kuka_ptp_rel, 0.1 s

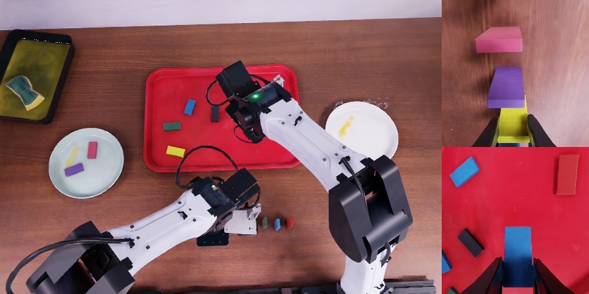R joints 30 113 90 -49 13 80, 406 -53 104, 36 -4 -93, -73 -63 -26, 19. L joints -52 95 55 -51 0 38, 167 40 41, 0 1 -100, -100 -1 0, 20. Camera 27 28 902, 36 -1 -93, -4 -100 0

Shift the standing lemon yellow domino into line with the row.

R: GRIP(12.5)
L: PTP_REL {A1 0.16, A2 0.02, A3 0.22, A4 -0.01, A5 -0.21, A6 0.17}
L: GRIP(13.7)
